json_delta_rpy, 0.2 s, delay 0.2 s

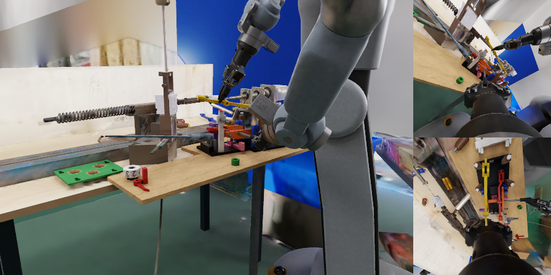R 358 -16 171, 40 22 -89, -70 70 -14, 9. L 202 70 80, 53 -78 -35, -40 -59 71, 15. Camera -71 926 307, 44 -86 -25, -89 -45 0

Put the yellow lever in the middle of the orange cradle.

{"right": {"position": {"x": -8.2, "y": 6.6, "z": -15.7}, "rotation": {"roll": 0.5, "pitch": 3.1, "yaw": 2.3}, "grip": 0.00}, "left": {"grip": 0.00}}
